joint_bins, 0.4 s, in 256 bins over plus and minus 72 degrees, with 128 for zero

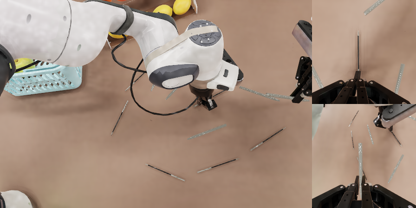R joints 51 1 -26 -139 35 123 -96, 338 -253 154, -36 35 -86, 93 19 -32, 8. L joints -34 45 -25 -99 26 138 -13, 379 -12 16, 1 0 -100, -85 -53 0, 2. Camera 7 -2 851, 39 14 -91, 8 -99 -12

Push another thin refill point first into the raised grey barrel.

120 154 139 156 149 106 120 1 137 99 117 111 124 114 147 2
